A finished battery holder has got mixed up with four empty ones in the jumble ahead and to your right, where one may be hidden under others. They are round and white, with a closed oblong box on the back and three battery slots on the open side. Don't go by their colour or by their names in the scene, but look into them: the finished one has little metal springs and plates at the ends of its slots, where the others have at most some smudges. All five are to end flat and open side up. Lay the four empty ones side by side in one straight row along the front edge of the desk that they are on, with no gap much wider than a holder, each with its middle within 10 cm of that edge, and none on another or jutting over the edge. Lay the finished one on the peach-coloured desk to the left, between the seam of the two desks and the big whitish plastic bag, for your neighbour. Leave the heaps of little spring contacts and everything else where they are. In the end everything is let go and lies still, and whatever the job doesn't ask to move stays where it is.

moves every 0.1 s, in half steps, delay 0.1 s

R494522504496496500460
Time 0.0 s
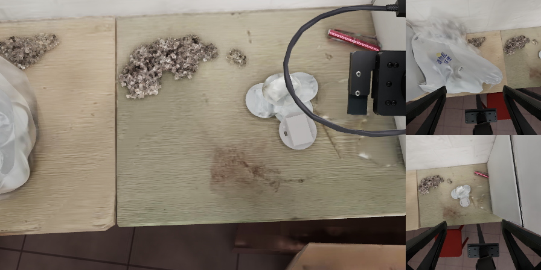C569 R557641320500589546600500499098 L410643319502590544600499497098

R488546507492492498460
R475588515486484497476
R465614522482476497500
R459626530482472499500
R454628538482468499500
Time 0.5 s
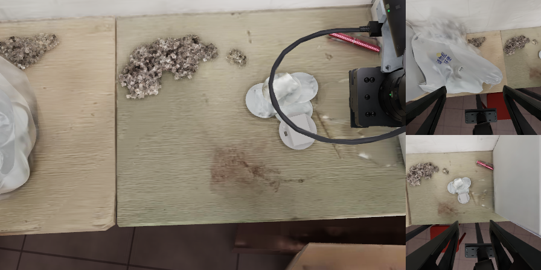C569 R555657320501593536600497505055 L410643319502590544600499497098

R450628540484468499500
R450628540484468501500
R452630538486470501500
R456632538486472501500
R465610532492478502500
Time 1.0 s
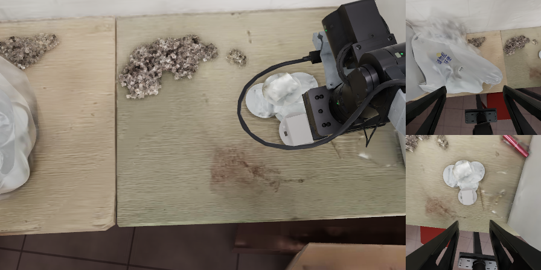C569 R548685326498598520597497523055 L410643319502590544600499497098

R471588527498484504500
R481546519502490504500
R485520511504494504500
R490508506502494502500
R492506498
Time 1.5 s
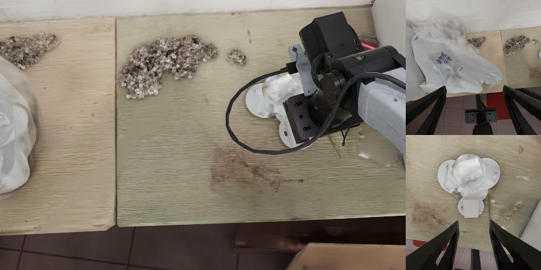C569 R544698330496598518595498530055 L410643319502590544600499497098

R494508492
R496508490
R496508490
R496508490494498502500
R496508490494498502500
R496508490
R496508490
R496508490
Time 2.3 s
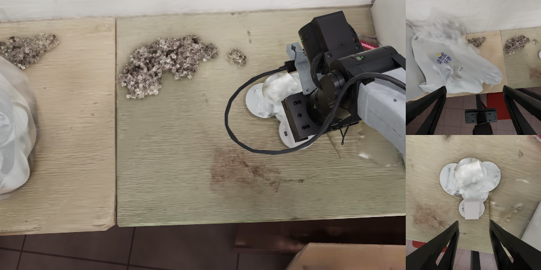C569 R544698331495598519595499531055 L410643319502590544600499497098

R498508490
R500508490
R500506492
R500506492
R500506492
R500506492
R500506492
R500504494
R500504492
R500504494
R502504494
R502504494
R502504494
R502504494
R502502494
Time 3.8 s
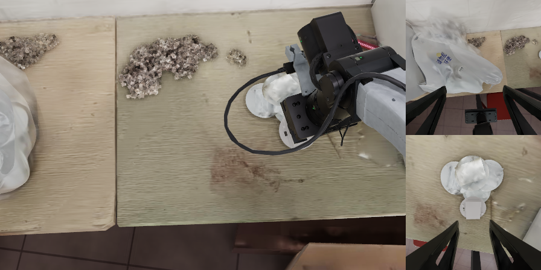C569 R543698330495598517595500531055 L410643319502590544600499497098

R502502494
R500502496
R500502496
R500502496
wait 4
R498522502500502498500
R496542508500504498500
R493556512500506498500
R493554522504508500500
R493540528508508500500
R495528530510508502500
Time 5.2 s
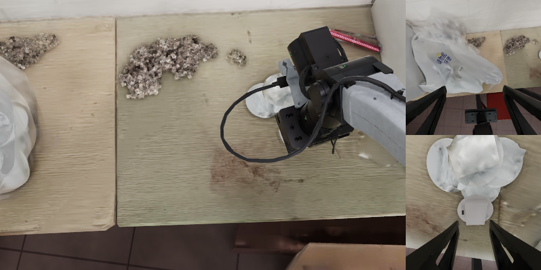C569 R543708328496599512595500531055 L410643319502590544600499497098

R495520528510506502500
R497516524510506500500
R497516520508504500500
R499518518506504500500
R499518516506504500472
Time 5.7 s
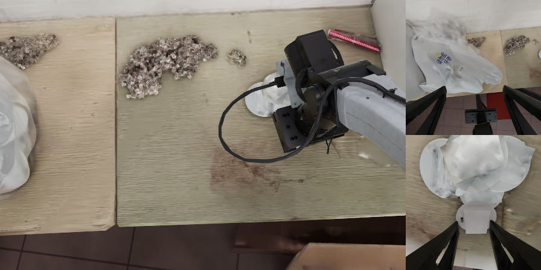C569 R542711330496599514596500530055 L410643319502590544600499497098

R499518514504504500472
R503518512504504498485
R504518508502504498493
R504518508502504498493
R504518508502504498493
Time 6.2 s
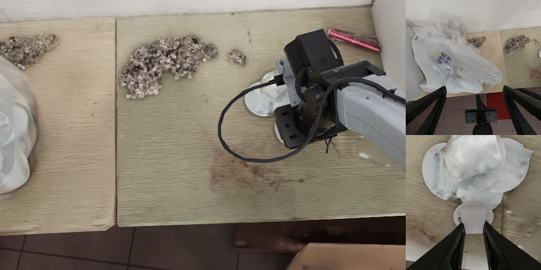C569 R542711331495599516595500530034 L410643319502590544600499497098

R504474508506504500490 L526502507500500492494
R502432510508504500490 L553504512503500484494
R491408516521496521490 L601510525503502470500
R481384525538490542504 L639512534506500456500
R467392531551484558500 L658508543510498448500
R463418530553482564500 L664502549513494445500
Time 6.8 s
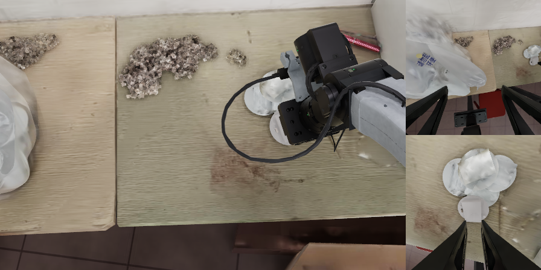C569 R540701331485596522594507532027 L426646321515590542599486494093

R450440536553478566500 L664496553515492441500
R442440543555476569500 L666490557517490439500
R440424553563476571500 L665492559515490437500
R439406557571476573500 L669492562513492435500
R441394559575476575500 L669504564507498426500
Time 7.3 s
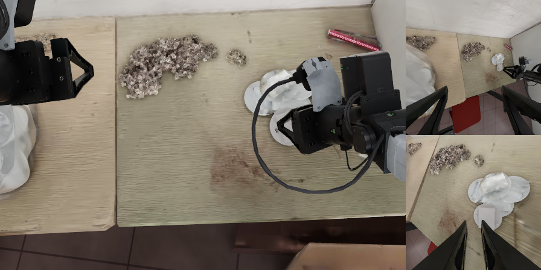C569 R534698331449577538583534544027 L458651327541579544590457493093

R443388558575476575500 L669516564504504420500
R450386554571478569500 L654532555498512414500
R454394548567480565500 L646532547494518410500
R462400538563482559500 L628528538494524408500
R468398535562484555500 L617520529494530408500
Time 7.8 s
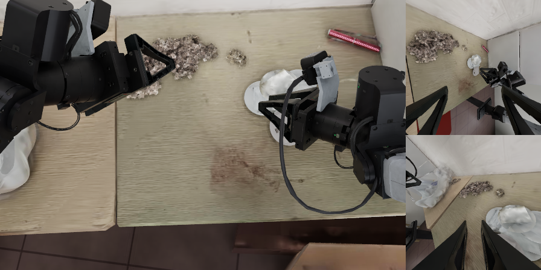C569 R525692337421537549561548563027 L484667335572559537564423499093

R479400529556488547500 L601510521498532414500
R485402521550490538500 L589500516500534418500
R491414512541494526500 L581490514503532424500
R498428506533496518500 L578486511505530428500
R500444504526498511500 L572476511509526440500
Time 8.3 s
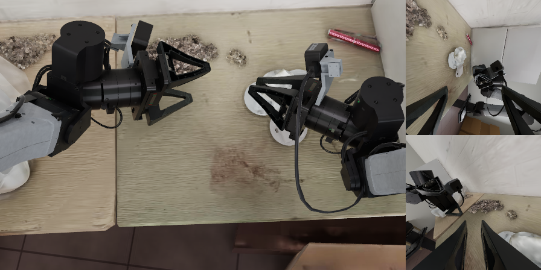C569 R521684341413509548546548575027 L501683340594526521525403508093

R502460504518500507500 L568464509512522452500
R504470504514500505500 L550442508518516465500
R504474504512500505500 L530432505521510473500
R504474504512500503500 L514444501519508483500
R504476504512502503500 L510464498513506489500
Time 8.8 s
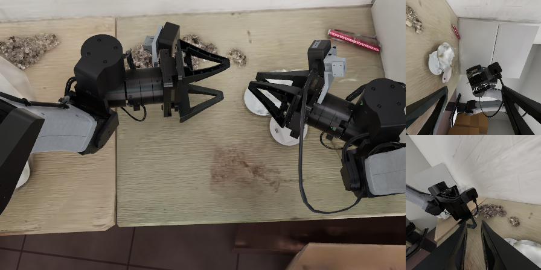C569 R521681341412505548544545577027 L510683342599506514505400508093

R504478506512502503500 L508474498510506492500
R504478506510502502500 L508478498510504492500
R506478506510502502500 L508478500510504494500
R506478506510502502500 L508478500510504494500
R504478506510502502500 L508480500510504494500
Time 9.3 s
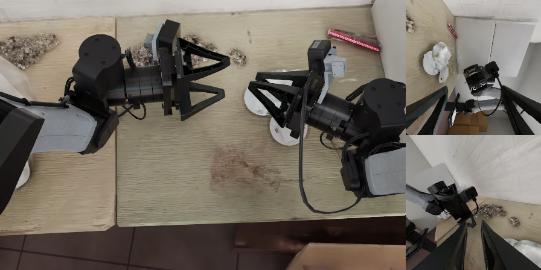C569 R521681341412505547544545577027 L510682342599504513503400507093

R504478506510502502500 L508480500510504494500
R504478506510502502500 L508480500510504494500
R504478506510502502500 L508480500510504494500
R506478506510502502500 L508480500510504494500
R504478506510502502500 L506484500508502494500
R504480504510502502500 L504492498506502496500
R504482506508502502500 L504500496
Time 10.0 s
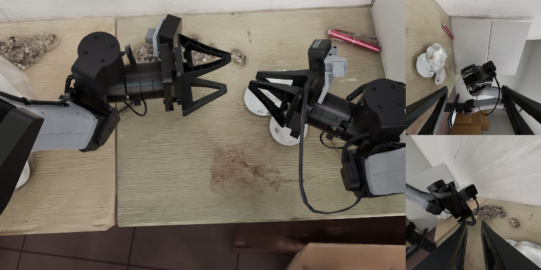C569 R521680341412504547544544578027 L511679343599501512501400503093

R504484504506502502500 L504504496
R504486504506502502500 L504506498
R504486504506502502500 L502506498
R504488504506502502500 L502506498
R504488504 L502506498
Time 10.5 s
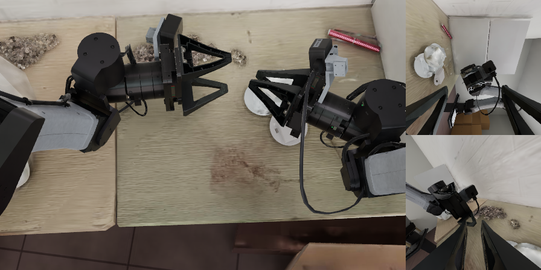C569 R521679341412503548544544579027 L511679342599501512500400502093

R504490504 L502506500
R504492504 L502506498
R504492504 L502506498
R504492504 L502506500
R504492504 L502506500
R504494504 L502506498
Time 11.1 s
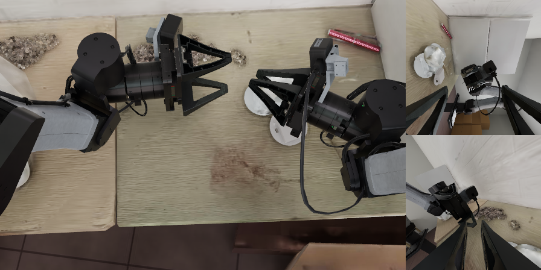C569 R521679341412502548544543579027 L511679342599501512500400502093

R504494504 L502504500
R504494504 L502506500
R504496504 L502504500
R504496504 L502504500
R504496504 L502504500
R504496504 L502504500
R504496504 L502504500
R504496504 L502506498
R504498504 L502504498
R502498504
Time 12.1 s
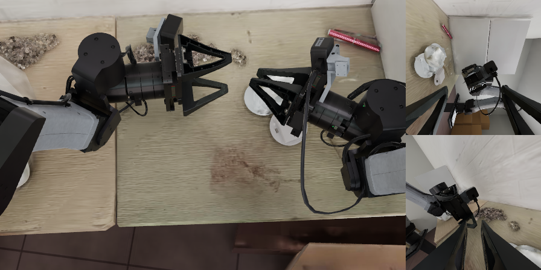C569 R521678341412501548544543579027 L511679342599501512500400502093

hold
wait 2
R504502498496502494528
R506504494493504488528
R512508491483508475514
R519508487480510465500
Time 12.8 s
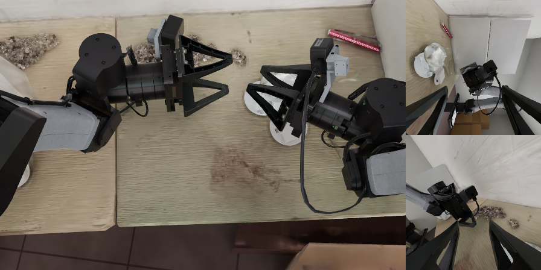C569 R521679341412505548545544578054 L511679342599501511501400502093

R525522483470514453500
R529542483462516446500
R533558477453518436500
R535568468445518429500
R540572458439520423500
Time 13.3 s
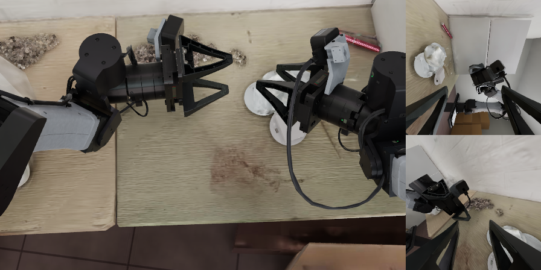C569 R526678341423533555564538567054 L511679342599501511501400502093

R544570450438520419500
R553572442438522415500
R559568441438522413500
R563576441438524413500
R567582441436524411500
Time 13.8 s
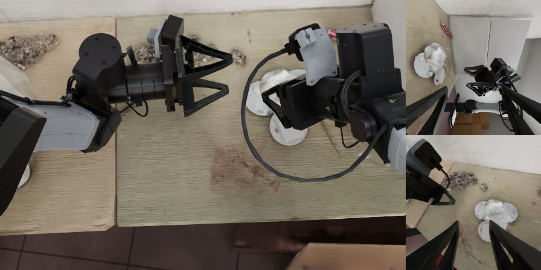C569 R531685338455577545585522548054 L511679342599501511501400502093

R562582447445522425500
R556576454457518440500
R544548464474512461500
R529520473485506477500
R517496483493502488500
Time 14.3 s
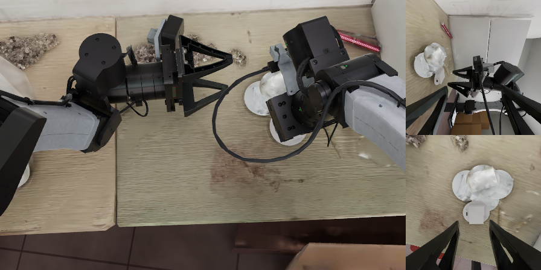C569 R538700333491597524593500536054 L511679342599501511501400502093

R509492486494502492500
R505490486496500494500
R505492486496500496500
R503492486496500496500
R503492486496498496500
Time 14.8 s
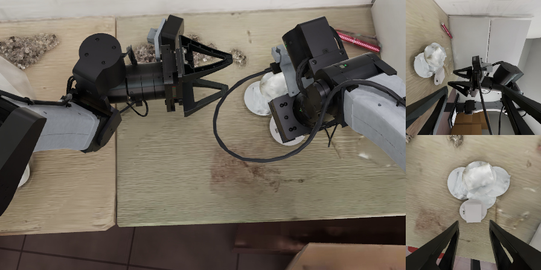C569 R539700332494597524594498534054 L511679342599501511501400502093

R503492486496498496500
R503492486496498496500
R503492486496498496500
R503492486494498496500
R501492488
R500492492
R500494494
R500496496
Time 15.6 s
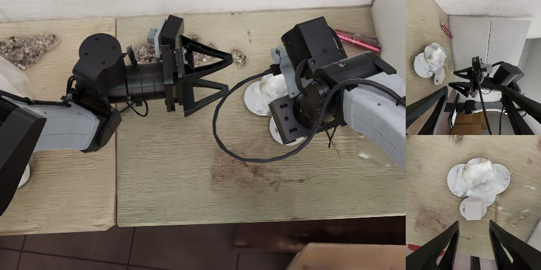C569 R539699331495598522594497535054 L511679342599501511501400502093

R500496496
R500494496
R500494496
R500496496
R500496498
R500494498
R500494498
R498494498
R498518502498500500500
R498540506494500502500
R498558506492498502500
R498570504490498504500
R498560502492498504500
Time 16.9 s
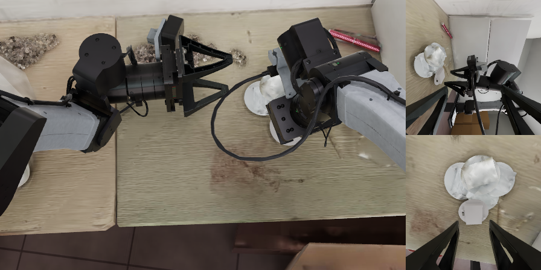C569 R539704332496598520594497535054 L511679342599501511501400502093

R498548502496498504500
R498536502
R498532498
R498530496
R500528494496498504500
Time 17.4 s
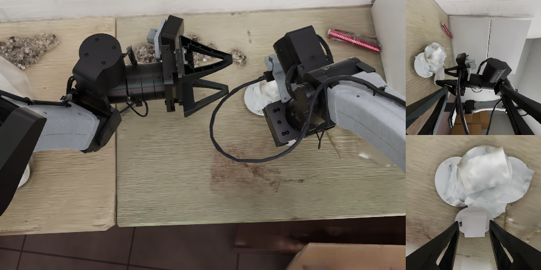C569 R538710334495598519594498535054 L511679342599501511501400502093

R500528492494498502469
R503530488492498502469
R503530486492498502484
R503528484492498502490
R503530484492498502490
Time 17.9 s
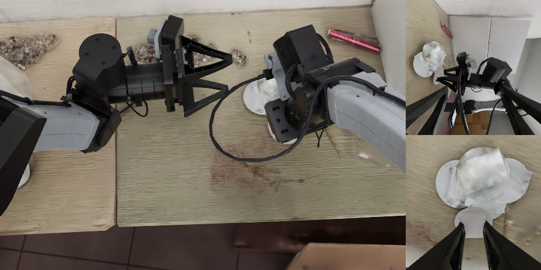C569 R538710335494598521594498535034 L511679342599501511501400502093

R503530484490498502490
R503500486494498502490
R502470490496498504490
R503468486496498502490
R503466488496498500490
R500470490
R500476492
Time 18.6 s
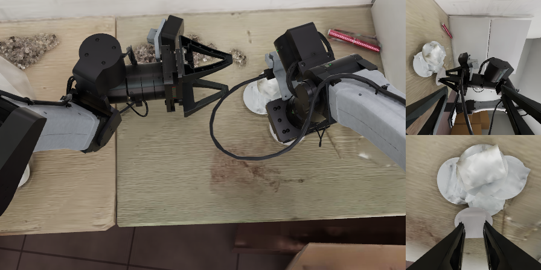C569 R538708334495598519594498535034 L511679342599501511501400502093

R500482494
R500482496
R498482498
R498482498
R498482498
R498482498
R498482500
R498482500
R498482500
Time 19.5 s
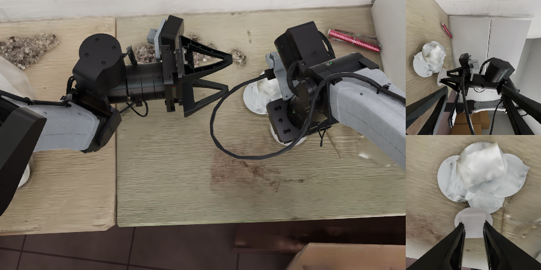C569 R539708333495598518594498535034 L511679342599501511501400502093

R498486500
R498486500
R498486500
R498486500
R498486502
R498488502
R498490502
R498492500
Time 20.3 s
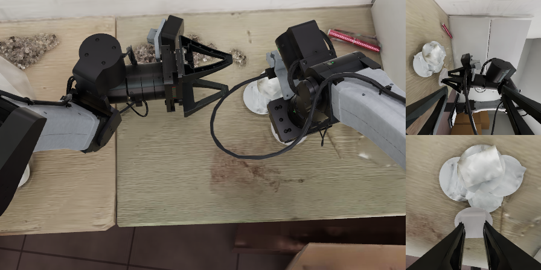C569 R539707333495598518594498535034 L511679342599501511501400502093

R498492500
R498492500
R498492500
R498492500
R498494500
R498496500
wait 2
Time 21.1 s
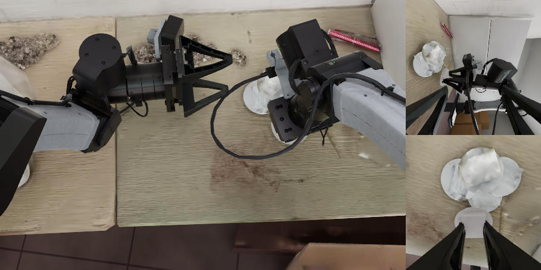C569 R539706333495598519594498535034 L511679342599501511501400502093

hold
R496474500504498508490
R494448500509496514490
R484432505524490535490
R475430513536486554490
R467450517541482566490
R455466520545478570490
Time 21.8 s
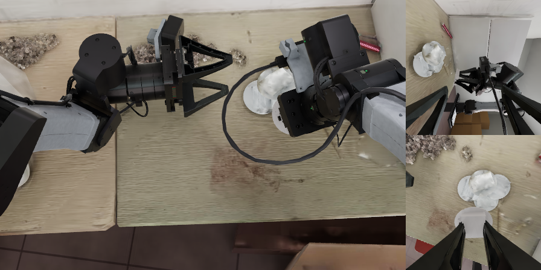C569 R537694333477592531592510539034 L511679342599501511501400502093

R445468530549474574490
R440458535555472579490
R440442541560474581490
R440432539564474581490
R444424536563476577490
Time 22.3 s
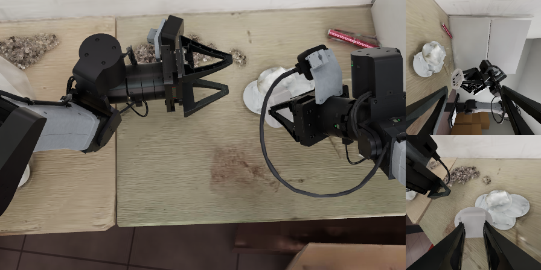C569 R531692335438564546577536553034 L511679342599501511501400502093

R450426534559476571490
R459432528553478564490
R465436520549480558490
R475438511544484550490
R484442503538488540490
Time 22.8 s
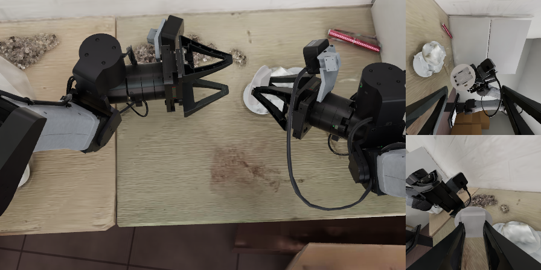C569 R523685342416521550554546571034 L511679342599501511501400502093

R492452496529492527490
R496466492519496517490
R500482490512498511490
R502500490504498506490
R502510490
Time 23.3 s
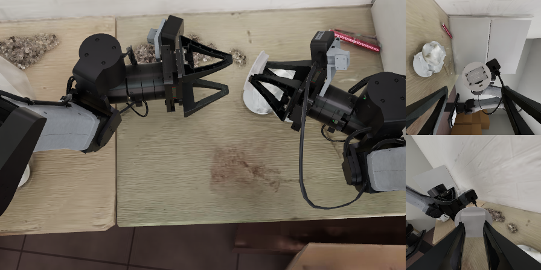C569 R521676343413502548545541579034 L511679342599501511501400502093

R502516492
R504518492
R504520494
R504520494
R504520494
R504520494
R504520494
R504518496
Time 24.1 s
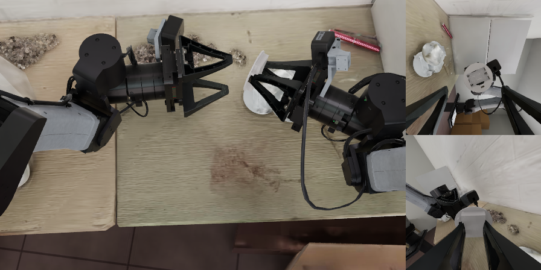C569 R521676342412501548544541580034 L511679342599501511501400502093

R504508498
hold
hold
hold
hold
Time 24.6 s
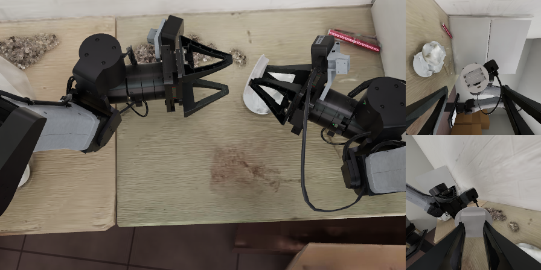C569 R521678342412501548544543579034 L511679342599501511501400502093

hold
hold
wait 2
L522502501496500496493
L544504502494500490493
L560506501493500486500
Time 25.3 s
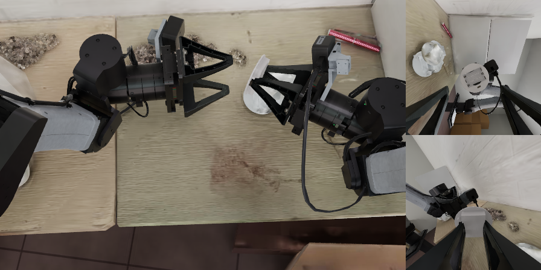C569 R521678342412501548544542579034 L512680342599500511500400503088

L564500505493498484500
L551490512497496488500
L541484520500494494500
R494500498 L535482516
R496500498 L532488507
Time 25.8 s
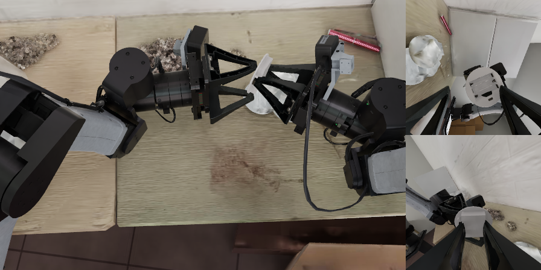C569 R522678342413501549545542579034 L522683342599496512495400508087

R494502498 L526496501502502500470
R494502498 L522500497500504500470
R494500498 L520502493500506502485
R494498500 L521508489498506502500
R494498500 L521508489498506502500
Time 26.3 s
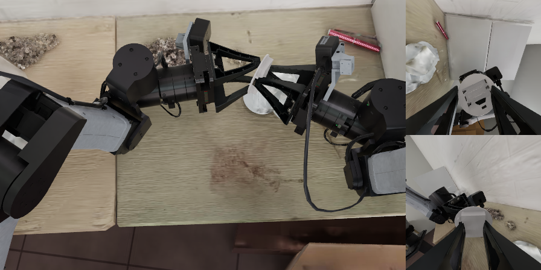C569 R523678342413501549545543578034 L523681345599495515494400507058

R494498500 L521506489498506502500
R494498500502500500517 L519506489498506502500
R494498500502500500517 L519506489498506502500
R494498500502500500512 L519506489498506502500
R496498500 L512504495
L508504500
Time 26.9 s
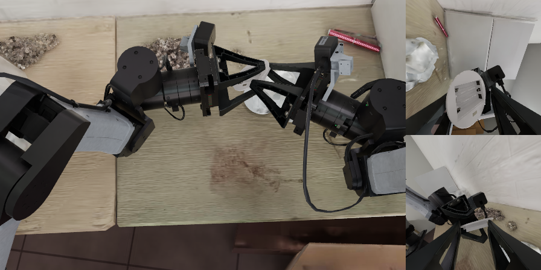C569 R522678342413501549544543579050 L525682343599495514494400507058

L506502502
R512500497500496492500 L473494511502500504500
R524500491503490486500 L441486517504500508500
R524502493505482476500 L411494516503488528500
R524496497509478468500 L387494515504476546500
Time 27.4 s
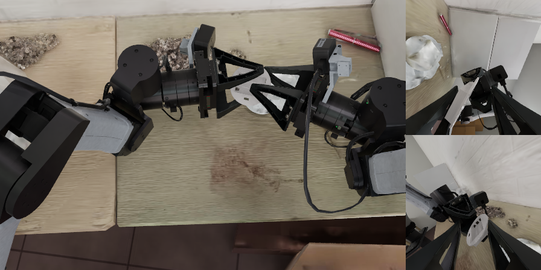C569 R523680341412504546544542580050 L522685343599500513498401510058

R512498501512472464500 L386490503507470560500
R508508494508470462500 L394496493507468570500
R506520490504470460505 L392528487500466580500
R507524484500470460505 L383562483492462588500
R507520482500468458500 L371578482488458594500
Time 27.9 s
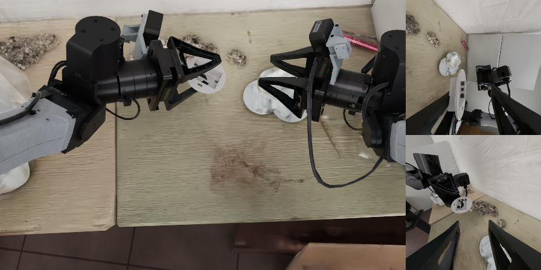C569 R525679345409521535539524589053 L503679344590531531530405508058

R509518480502466456500 L363576480488456596500
R509526480500462448500 L359564478490456596500
R511542478499460440500 L361548480492458594500
R511548474497456432500 L363530482496458592500
R511546468497452426500 L365520482498460592500
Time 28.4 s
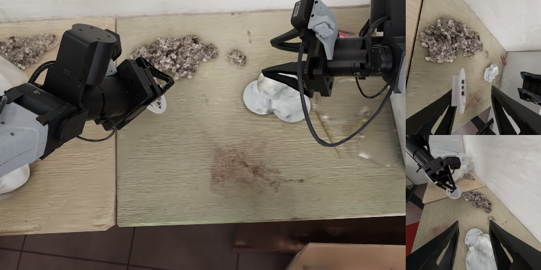C569 R526679350413545521526504597054 L481692340551574545570434528058

R512540466497448424500 L361514480500458592500
R518536467498448422500 L357510480500458592500
R524536467498450420500 L355522481500458592500
R529534467498450420500 L355536481498456592500
R533534469498452418500 L383560483499464574500
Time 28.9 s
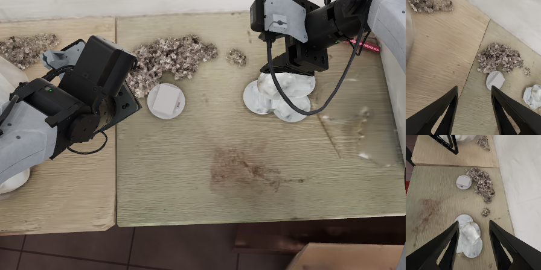C569 R524683353438579506495488599054 L461697337498587549586476545058

R537530476498452418500 L411568484500472554500
R541532476496452416500 L440538489502482534500
R543530478496452416500 L460514494505488520500
R547534478496452416500 L474494499507492512500
R551534480494454416500 L478492497506494510500
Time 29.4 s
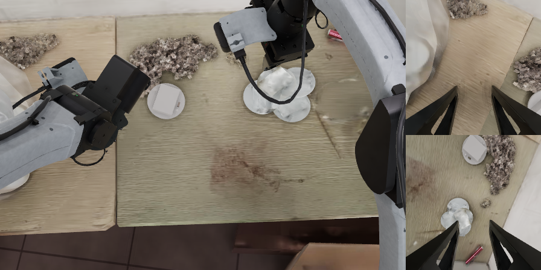C569 R524689356480598502461490591054 L450707336472585545583499555058

R555538478489462427500 L478494495504496510500
R555542478487470439500 L478496493502496510500
R553526474484480457500 L478496491502496510500
R541508474485488471500 L478496491502496510500
R533496475487494481500 L478496491502496510500
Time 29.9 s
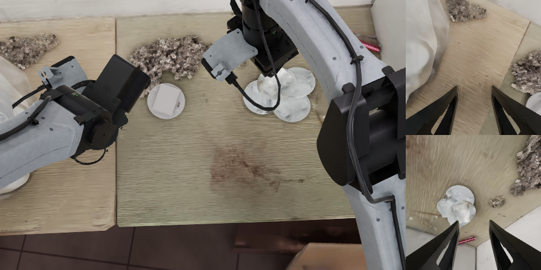C569 R527697357513599503442506581054 L450706336471584546583498556058

R527490475489496487500 L478496491500496510500
R523492475486496489500 L478496489500496510500
R521494473486496491500 L478496489500496510500
R521494473486498491500 L478496489500496510500
R521494473486498491500 L478496489500496510500
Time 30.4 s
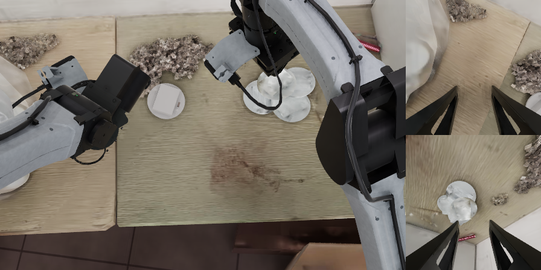C569 R528697357516599503441507580054 L450706336471584546583498556058

R519494473486498491500 L478496491500496510500
R519494471486498491500 L480498489500496508500
R519494473486498491500 L484498489500498506500
R521494473486498491500 L486498491
R521494473486498491500 L488496493
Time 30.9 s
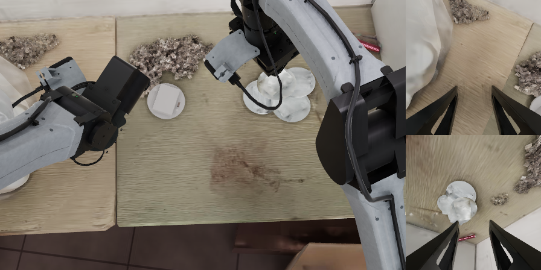C569 R528697357516599503441507580054 L449706336469583546582500557058

R521494473486498491500 L490494496
R519494471486498491500 L490494496
R519494471486498491500 L490494496
R517494475486498493500 L492494496
R517494477488498493500 L494492498
